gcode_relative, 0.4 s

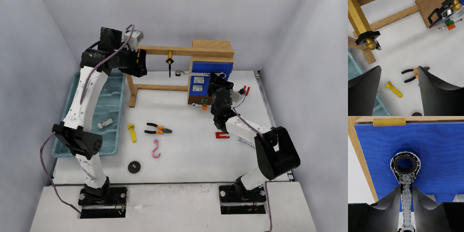R 462 -190 275, 98 -21 0, 0 1 -100, 19. L 433 134 347, 64 -45 -62, -49 -86 11, 59. Camera -167 10 942, 53 -2 -85, -2 -100 1

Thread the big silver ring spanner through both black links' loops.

T1 G91 G1 X-0.4 Y0.4 Z0.5 A0.0 B0.0 C0.0 S0.0
T2 G91 G1 X0.0 Y0.0 Z0.0 A0.0 B0.0 C0.0 S60.4
